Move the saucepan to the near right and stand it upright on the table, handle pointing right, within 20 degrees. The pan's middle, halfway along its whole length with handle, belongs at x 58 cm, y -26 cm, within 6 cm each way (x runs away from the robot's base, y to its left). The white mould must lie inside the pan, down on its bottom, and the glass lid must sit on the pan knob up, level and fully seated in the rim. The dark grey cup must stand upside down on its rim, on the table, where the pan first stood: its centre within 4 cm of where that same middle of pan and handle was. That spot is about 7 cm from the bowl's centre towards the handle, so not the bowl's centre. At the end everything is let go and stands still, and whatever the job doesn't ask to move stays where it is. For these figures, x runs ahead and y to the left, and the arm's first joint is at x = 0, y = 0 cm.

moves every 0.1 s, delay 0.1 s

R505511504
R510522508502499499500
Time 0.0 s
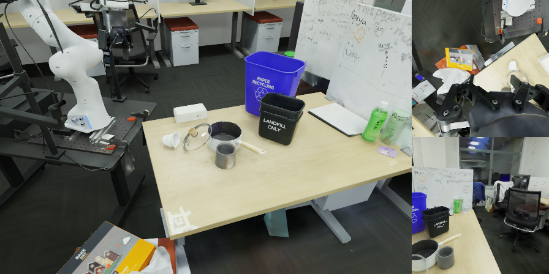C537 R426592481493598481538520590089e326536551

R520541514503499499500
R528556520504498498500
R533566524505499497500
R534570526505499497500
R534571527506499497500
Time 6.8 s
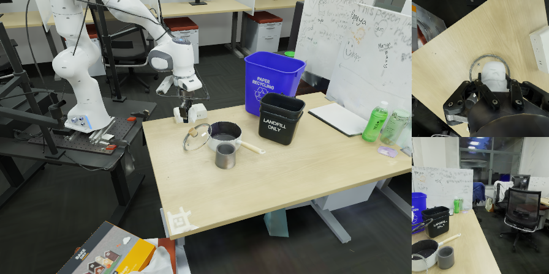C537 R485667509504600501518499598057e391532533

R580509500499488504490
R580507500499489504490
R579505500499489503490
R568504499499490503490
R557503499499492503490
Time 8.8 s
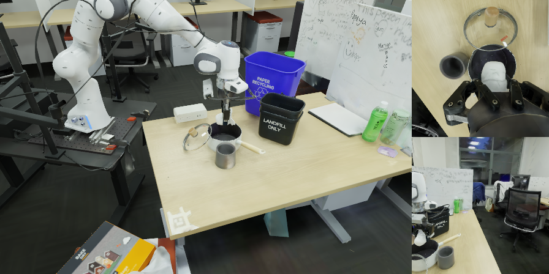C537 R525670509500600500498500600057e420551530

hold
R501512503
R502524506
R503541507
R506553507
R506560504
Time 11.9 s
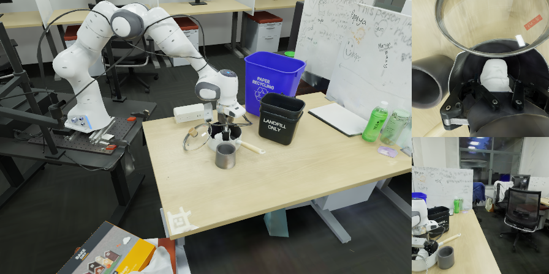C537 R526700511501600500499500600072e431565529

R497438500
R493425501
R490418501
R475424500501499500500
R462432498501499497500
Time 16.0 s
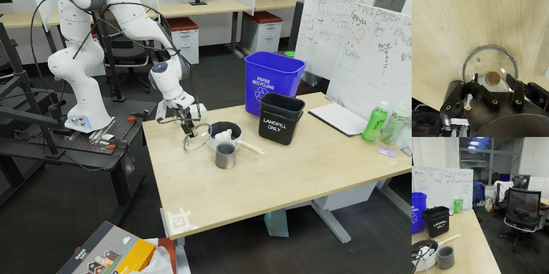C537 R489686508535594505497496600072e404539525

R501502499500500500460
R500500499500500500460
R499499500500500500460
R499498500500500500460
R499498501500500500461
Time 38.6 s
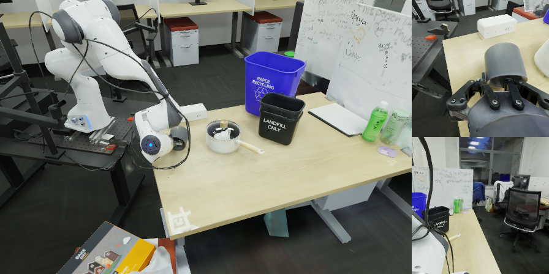C537 R463696503508560579600500490040e404557491

R495481468
R494466468
R493452471
R495435476498499501500
R497425480496499502500
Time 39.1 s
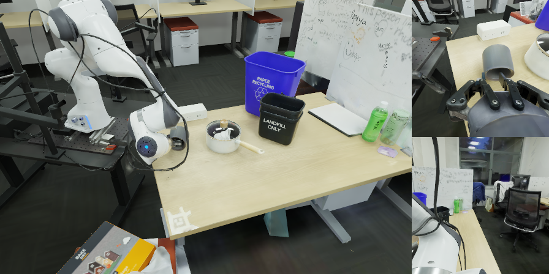C537 R464687493509559580599498490040e402555492

R511431485490495501500
R524441489485492499500
R538462495480488498500
R547480500478486498500
R552494501477486497500
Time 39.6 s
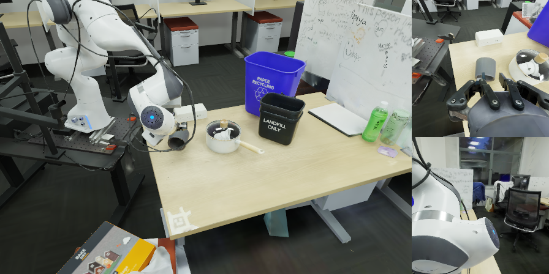C537 R472664488506568573600492499040e397545501

R555502499476486496500
R555503495476487496500
R556503492476487495500
R559503491476487495520
R560504491477487494520
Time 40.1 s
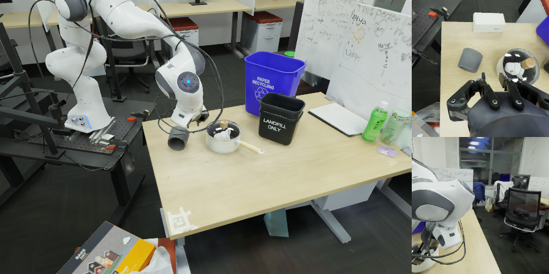C537 R491662490499585552597488522041e403545508

R562504491477487494518
R563504491477487493509
R564504491477487493500
R565503491477488493500
R565503491477488493500
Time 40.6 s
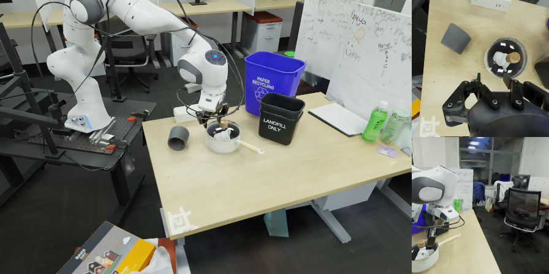C537 R512662490500596527589488544060e411548513

R565503490477488493500
R566503490477487492500
R567503490477487492500
R564514490478488492500
R561524490479489492500
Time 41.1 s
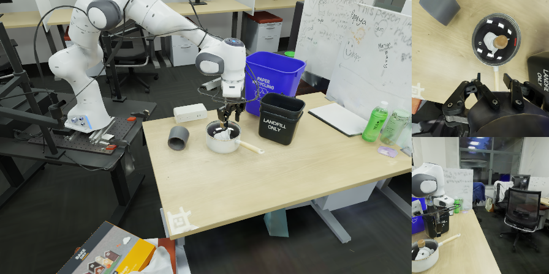C537 R533661491506600501578495562060e420555518

R544535490485493494500
R529541490491497496500
R518530490495500497500
R512517489497501497500
R511504490497501497500
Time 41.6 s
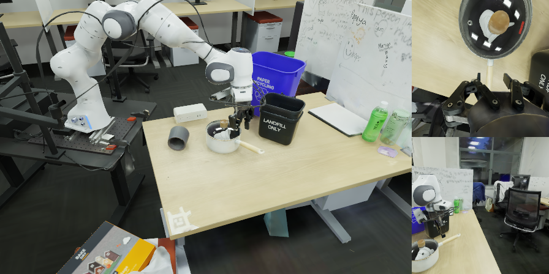C537 R543673490510599489572500569060e428563520

R510498493497501497500
R509497494497501497500
R507499495498501498500
R505501496
R504502498
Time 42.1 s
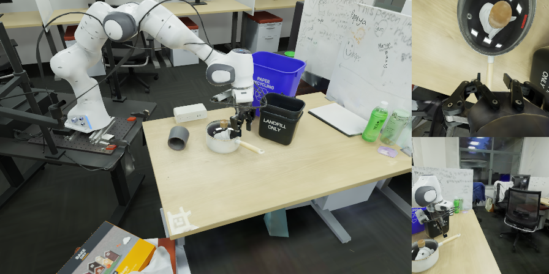C537 R545673489511599487573500569060e429565520

R503503499
R502502499
hold
hold
hold
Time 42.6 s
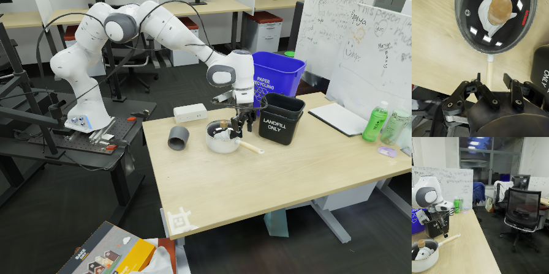C537 R546673488512598487573500568060e430566520

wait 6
R499510501
R499521502
R499535502
R501545501500499499500
R501544501
R501539500
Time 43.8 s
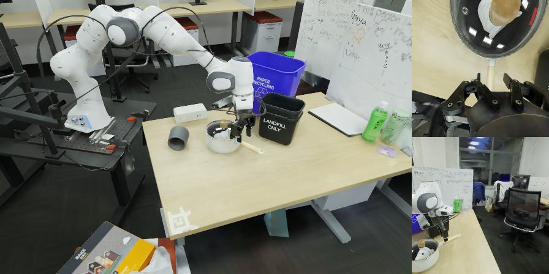C537 R546682488512599487573500569060e431569519

R501524499
R502511497
R503502496
R503498496
R502498496498500499460
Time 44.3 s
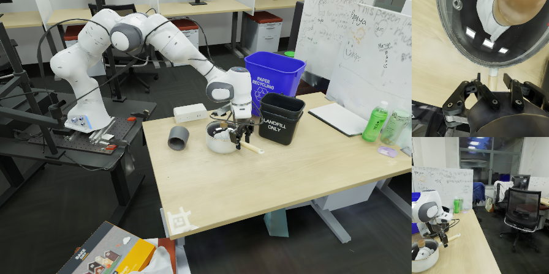C537 R546690489512599488572499569060e434573518

R501499497498500500460
R501500498498500500460
R501500499499500500460
R501500500499500500462
R501500501499500500472
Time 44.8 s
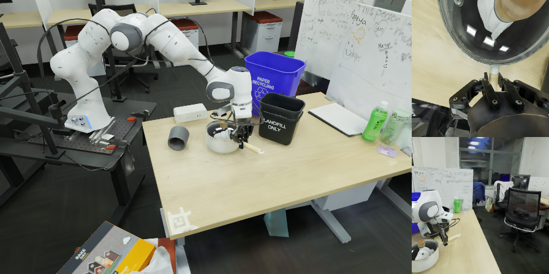C537 R546690488513598487572500569025e434573518

R500500500500500500477
R500500500500500500477
R500500500500500500477
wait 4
R493500492500503500490
R486500482500507500490
R476499471500511500490
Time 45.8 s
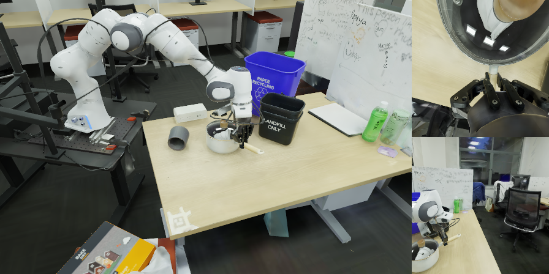C537 R546690488512598486573500568023e434573519

R467499462500513500490
R459499458501515501490
R453498458502515501490
R450498459503516501490
R449497462503516501490
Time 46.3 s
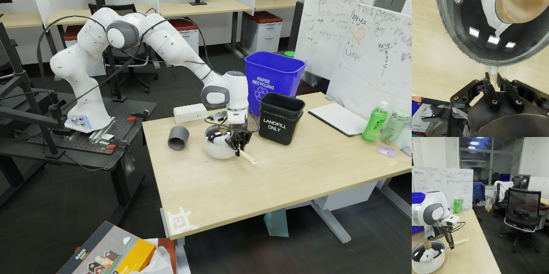C537 R539690473511598482583501555023e432572516

R448497465504516501490
R449497468504515501490
R450497470504515501490
R450497471503515501490
R451497472503516501490
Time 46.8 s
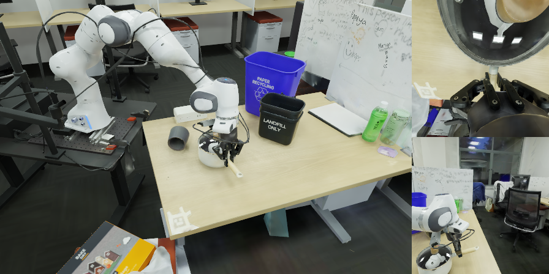C537 R526690457507598480592501538023e428568512

R451497473503516501490
R452498474504516500490
R452498474504515500490
R452498475504515500490
R453498475503515500490
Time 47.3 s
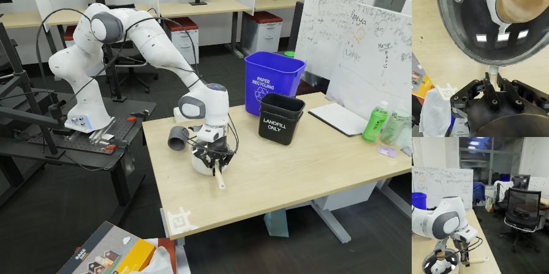C537 R514690443503598479598501520023e425565509

R453499477503515500490
R454499478503515500490
R455499478504515499490
R455499478504515499490
R457499480504514499490
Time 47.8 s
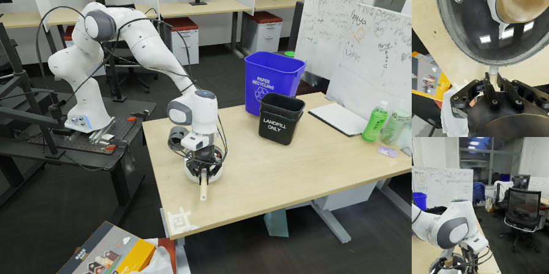C537 R501690430499598478600501501023e422564506

R459500482503513499490
R470499492503509500490
R479499501503505500490
R487499509504503499490
R490500511504502499490
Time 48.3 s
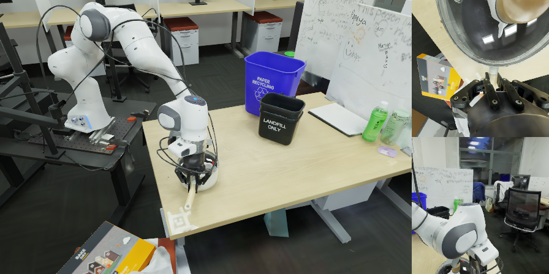C537 R492690422497598478599501490023e420563503

R490500512504502499490
R490499512504502499490
R490500511504501500490
R493500510503500500490
R496500508
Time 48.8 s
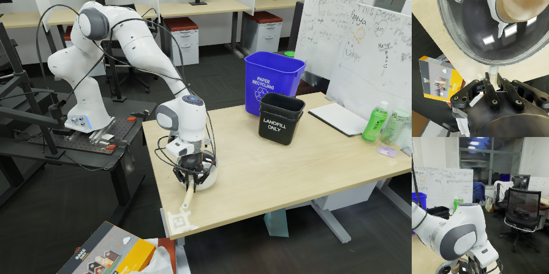C537 R490690423497598480599500487023e419562503

R499500506
R501500504
R502500501
R503500500
R503500499
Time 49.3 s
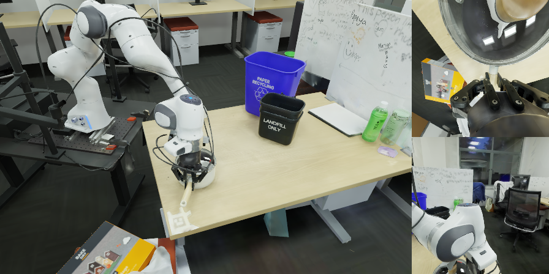C537 R489690425497598482599500487023e418560503

R502500499
R502500498
R502500498
R502500498
R502500498
R502500498
R502500498500500500527
R502500498500500500527
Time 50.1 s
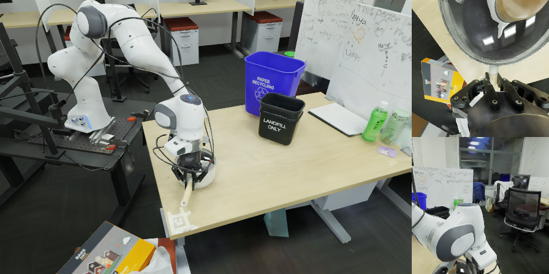C537 R489690425497598482599500488023e418560503

R502500498500500500527
R501500497500500500519
R500500496499501500510
R500501497
R500501497
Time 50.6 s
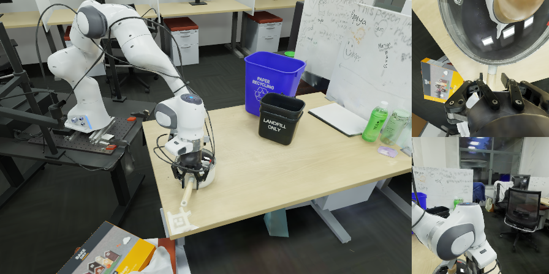C537 R490689425498598482599500489050e418560503

R500502498
R500502498
R500502498
R500501498
R500500498
R500488498
R500477499
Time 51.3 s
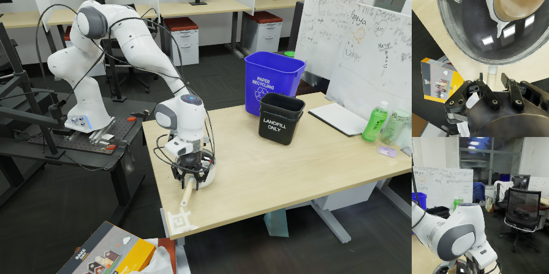C537 R489690425497598482599500488050e418560503

R500457500
R498439503
R495425510
R492419517499499501500
R486434538494498502500
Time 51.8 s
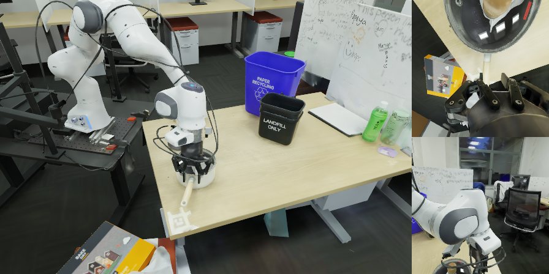C537 R492675423498598481599499487050e415555506

R480452556490498503500
R473476575487499504500
R470491585486499503500
R469498586486498501500
R468499585486498500500
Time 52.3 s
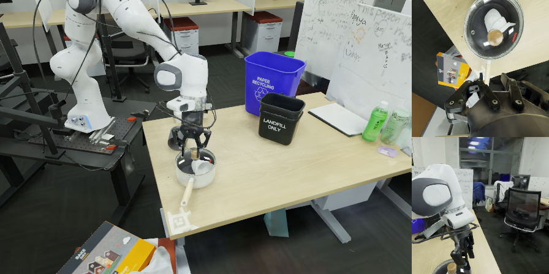C537 R489661440494594467599502487050e407543519

R467498582486498500530
R468496581486498499530
R469496580486497499528
R469496579486498500519
R469495578486498500509
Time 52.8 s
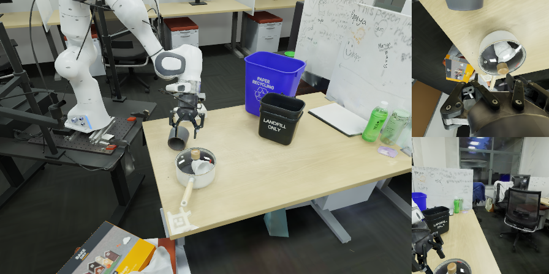C537 R482662468493586449599501488075e398535531

R470494577486498501500
R471497576485498501500
R472499573485498501500
R476516559487497500507
R480531544490497500507
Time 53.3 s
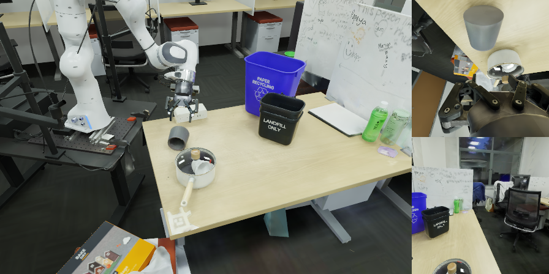C537 R475663496491575435599501488081e393533540

R485539522493498500506
R490541507496499500500
R495530499497498500500
R500518499
R503507500
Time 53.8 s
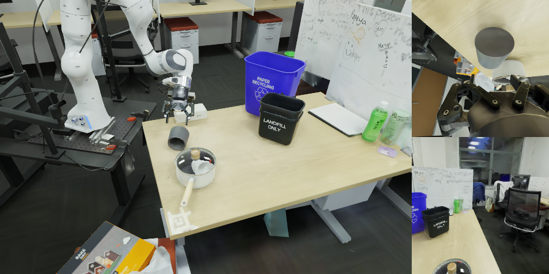C537 R470675504491570429599501488087e400536544

R504502502501497499500
R504500502501497499500
R502500502
hold
hold
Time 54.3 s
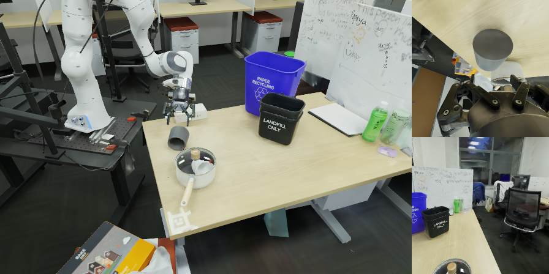C537 R471676504493570429600500490087e401537545

R497500500
R497500500
R497500500
R497500501
R497500501
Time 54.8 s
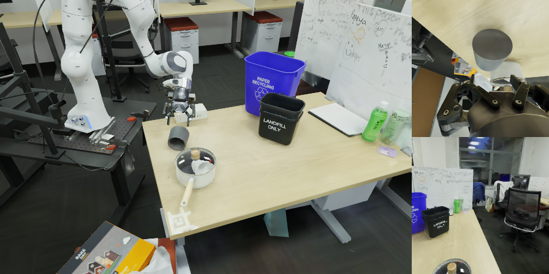C537 R471676504493570429600500491087e401537544

R498499501
R499499501
R499498500
hold
hold
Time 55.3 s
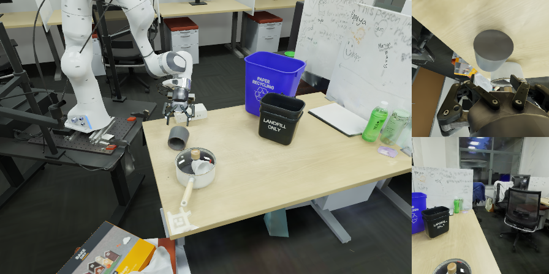C537 R471676504493570429600501491087e401537544

R499508498
R499517497500501500500
R499525495
R500529494500502500500
R502529494
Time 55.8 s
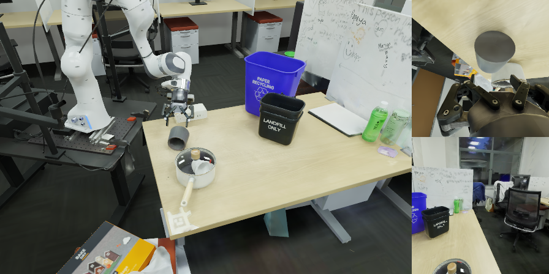C537 R470679504494571430600500490087e402537544

R503523495
R505520496
R507517496
R509516496
R509515495
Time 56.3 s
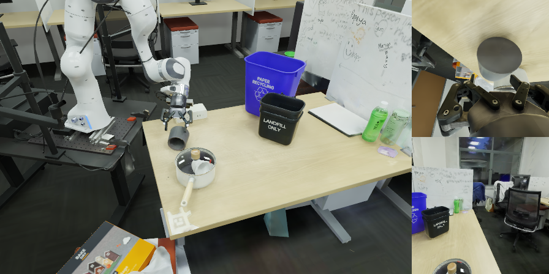C537 R468684503493571430599500489087e406539544

R509516495
R509516495
R509516495
R507515496
R506514496e516512509
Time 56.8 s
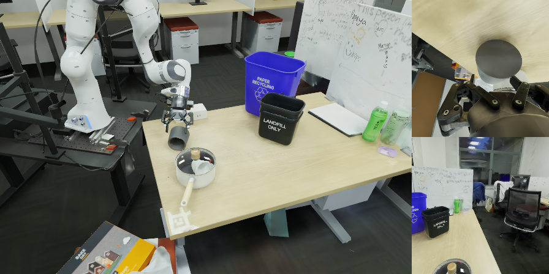C537 R469687503493571430599499490087e408541545

R505513496e515512509
R504512496
R504510497
R504509497
R504508498
